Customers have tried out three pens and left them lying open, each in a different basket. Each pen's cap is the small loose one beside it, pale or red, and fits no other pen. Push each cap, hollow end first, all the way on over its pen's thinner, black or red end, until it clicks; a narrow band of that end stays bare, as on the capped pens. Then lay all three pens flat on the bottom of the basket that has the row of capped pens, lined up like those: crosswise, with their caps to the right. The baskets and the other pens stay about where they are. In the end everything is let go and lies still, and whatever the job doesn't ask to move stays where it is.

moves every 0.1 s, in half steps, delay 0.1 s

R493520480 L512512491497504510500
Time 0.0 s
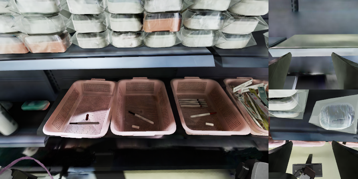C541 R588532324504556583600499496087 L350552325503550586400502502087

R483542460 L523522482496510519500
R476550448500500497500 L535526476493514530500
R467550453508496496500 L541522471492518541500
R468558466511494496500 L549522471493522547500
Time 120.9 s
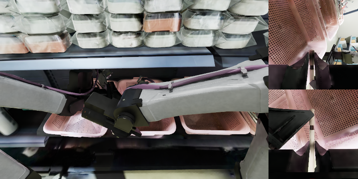C541 R485605333504562578584540464011 L494598346586537535549420465011

R578440590545532483490 L499550397466532499490
R575442587545532483490 L500548403468532499490
R575442587545532483490 L501548401468532499490
R559454568537524487490 L500536423477524498490
R547464554530520490490 L500528440481518499490
R538472543524516491490 L498524452487514498490
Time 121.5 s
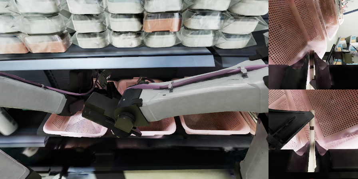C541 R485605333504562579584540464011 L494598346586537534549420465011

R538472543523516492490 L498524452486516499490
R529478534519514494490 L500520460488512499490
R524482528515510493490 L498516469491510498490
R519486521514508495490 L499514474494508498490
R514490518511508496490 L498512479496506499490
R512492514510506497490 L497510483496504499490
R507496510507504498490 L498508489498502499490
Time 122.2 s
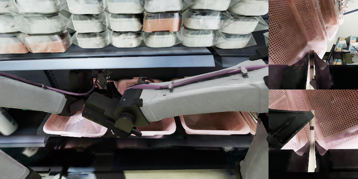C541 R485605333505561579584540464010 L494598346586537535549420464011

R505498506504504498490 L499506492
R502502501503502500490 L498504496500500500490
R498504499 L498504499
L497504498
L498504499
L498504499
L500504497
L500504497
L500504497
R503502502 L497504498
R503502502 L497504498
R502504501 L500504497
R502504501 L499504494
R502504501 L498506496
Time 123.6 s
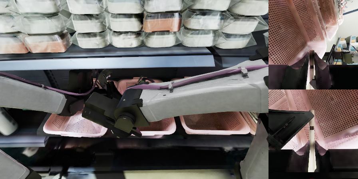C541 R485605333505561579584541464010 L495598346586537535548420464011

R502504501 L498506496
R502504501 L498506496
L498506496
L498506496
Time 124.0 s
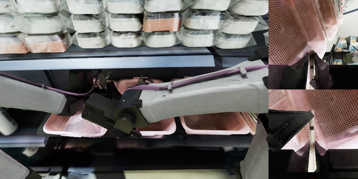C541 R485605333505560580584541464010 L494598346586537535548420463011

L500504497
hold
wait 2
R502496501 L502498501501498498515
R502494501499500502490 L502496504501498498515
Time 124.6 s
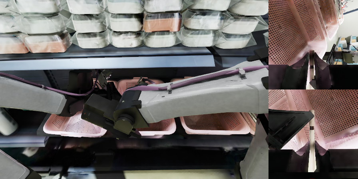C541 R485605333505560580584541464010 L494598346586536535548420463013

R499494502 L494492508500498500512
R497496498 L487482515
R495498496495498504490 L475470517
R495498496495498504490 L464454525
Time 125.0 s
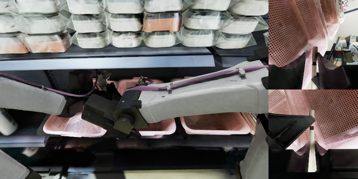C541 R486605334506559580584540464010 L493600344586539532549419467025

R525490503497506508490 L471452529510498497500
R554482510499514512490 L485456531515498496500
R573474512500520517490 L499458522515500496500
R577466514503524522490 L503460520514500495500
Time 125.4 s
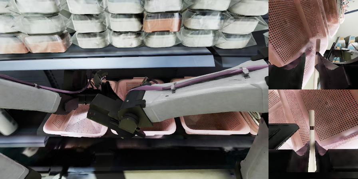C541 R493605335511560579582540459010 L489599346586540533549419468026

R575470516503524522490 L502460521514500495500
R575480516504524518490 L503460520514500495500
R577490517504524515490 L503464517512500497500
R578494515504524515490 L502476511508500499500
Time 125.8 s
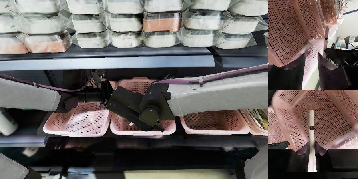C541 R506602339518558579572547449011 L489595347586537534548420465026

R575496516505524514490 L500490507
R575498513507524515490 L499500502
R576500511507524515490
R572502511507522515490
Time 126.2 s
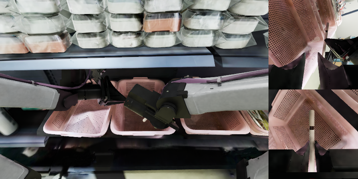C541 R521604343528557578563550441011 L489594348587536535548420463026

R573498509508522516490
R575498506509520514490
R575498503509520514490
R576492501509520514490
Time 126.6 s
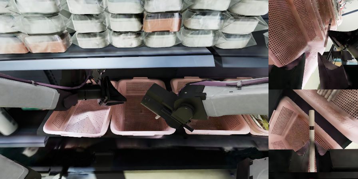C541 R535604345535555576553555436011 L489594348586536535548420464026

R576490501509520514490
R573488502508520516490
R573490502509520514490
R575492503508522513490
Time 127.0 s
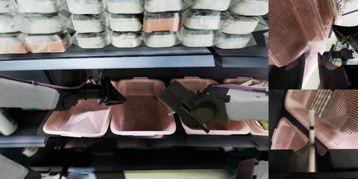C541 R549602346543553574540562433011 L489594348586536535548420464026

R572496501504520511490
R569506504503520510490
R571516505501520508490
R566524504498520509490
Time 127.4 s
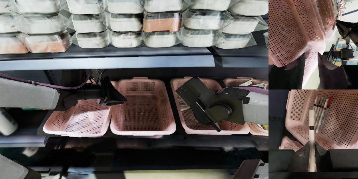C541 R564602348553551568526567430011 L489594348586536535548420464026

R557540507493518510490
R549552514492518511490
R542560514487518510490
R524572525482516511490
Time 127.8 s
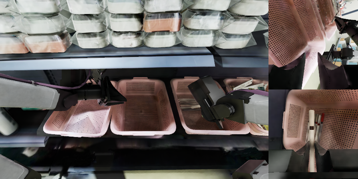C541 R577607351562553558512567426011 L489594348586536535548420464026

R507572535482512514490
R494562542486510519490
R485526541497506518490
R478514543501504518490
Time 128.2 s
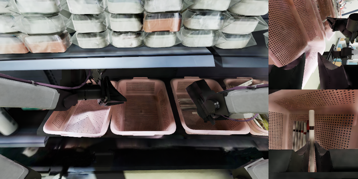C541 R581620353566560545505556418011 L489594348586536535548420464026

R476514542503504517490
R476518542503504517490
R477516538503504517490
R478510536504502515490
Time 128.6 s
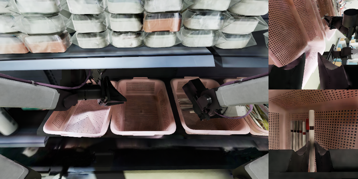C541 R580624357566562541501554416011 L489594348586536535548420464026

R481508533504502515490
R479508532503502512490
R479506532503502512490
R479508532503502512490
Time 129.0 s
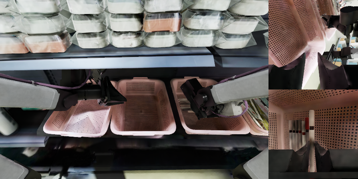C541 R580626359567564539499553415011 L489594348586536535548420464026

R481504526503500512490
R483502523503500512490
R483498520503498512490
R484498518504498511490
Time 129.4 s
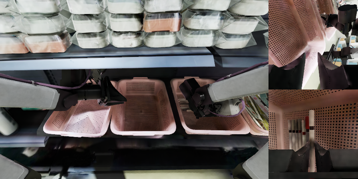C541 R580627360566564538497553415011 L489594348586536535548420464026

R484498518504498511490
R484496518504498511490
R485496517503498510490
R490498510502498507490
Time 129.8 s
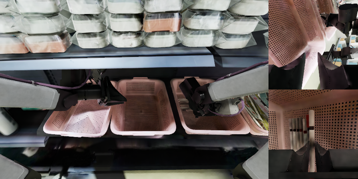C541 R578626362564566539496554416011 L489594348586536535548420464026

R494500505
hold
hold
hold
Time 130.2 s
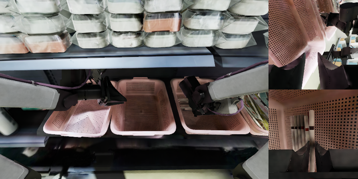C541 R577626362562567540495554416011 L489594348586536535548420464026

hold
R502510501
R502520501498500499490
R502526497
R504528491494500498490
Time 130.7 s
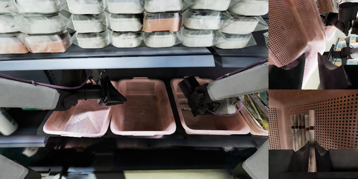C541 R577628364562567540495555417011 L489594348586536535548420464025

R504526488494500498490
R505528486492500497490
R505524486494500498490
R505518486
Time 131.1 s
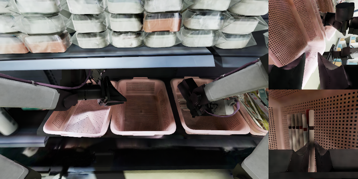C541 R577631364562567540495554416011 L489594348586536535548420464025

R506512485497500498514
R506512482495500496507
R506512482495500496505
R505510484495500496500
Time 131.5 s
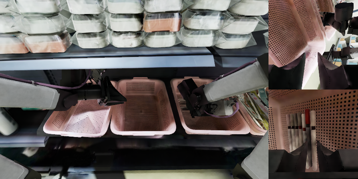C541 R577631364562567540495554416018 L489594348586536535548420464025

R504506488
R503504492
R502502494
R502502494
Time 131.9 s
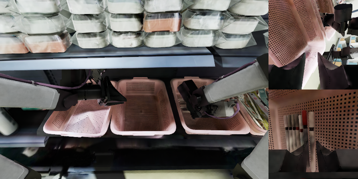C541 R577632363563567539495554416017 L489594348586536535548420464025

R501502496
R495494494
R490486490
R494466498502500501500
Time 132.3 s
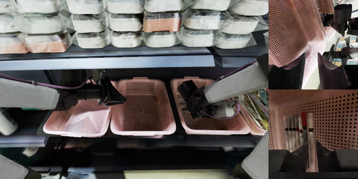C541 R578632362565566538495553415017 L489594348586536535548420464025

R498448509506498505500
R499424504522494511515
R502408491532490514515
R504422468524490525523
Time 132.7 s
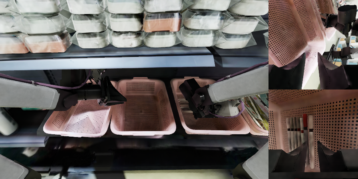C541 R579624359563566542495557418031 L489594348586536535548420464025

R502442464514492535515
R492468467502494531523
R482488474497494525515
R479498482494494518508
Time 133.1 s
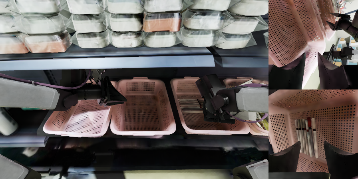C541 R580616352554571545489559420060 L489594348586536535548420464025

R482496487497498515500
R486492489499500514500
R486488492502502514500
R485486494502502514500
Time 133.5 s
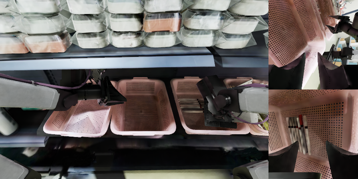C541 R579618348551576541487554417060 L489594348586536535548420464025

R487486498505502514500
R488482506506502512500
R488482509508500509500
R490482510507500508500
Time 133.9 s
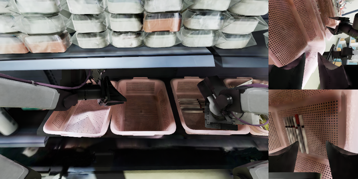C541 R579619346549578539484552416060 L489594348586536535548420464025

R492482511508500506500
R492482511508500506500
R493484510506500505500
R493486510505500504500
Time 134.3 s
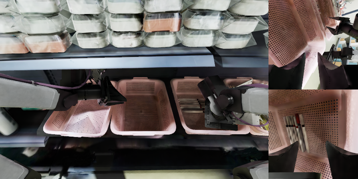C541 R578618347548578540483553417060 L489594348586536535548420464025

R496488509
R497490508
R498492506
R499496504
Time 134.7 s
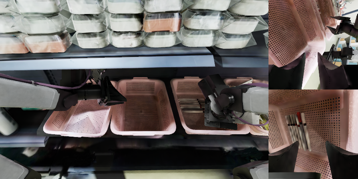C541 R578617347547578541482554418060 L489594348586536535548420464025

hold
hold
hold
hold
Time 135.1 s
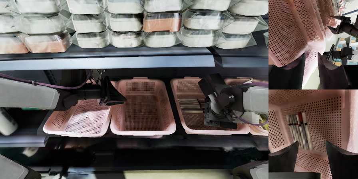C541 R578616348547578541482554418060 L489594348586536535548420464025

hold
hold
hold
hold
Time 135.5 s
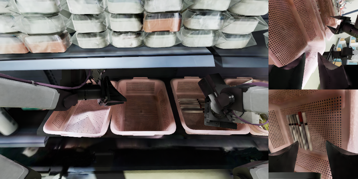C541 R578616348547578541482554418060 L489594348586536535548420464025

hold
hold
hold
hold
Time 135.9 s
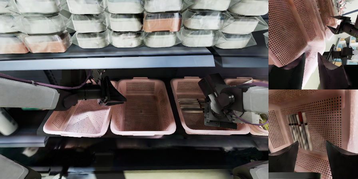C541 R578616348547578541482554418060 L489594348586536535548420464025

hold
hold
hold
hold
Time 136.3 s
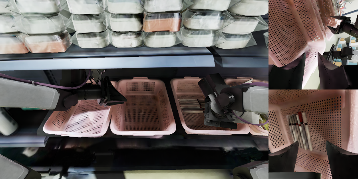C541 R578616348547578541482554418060 L489594348586536535548420464025

done
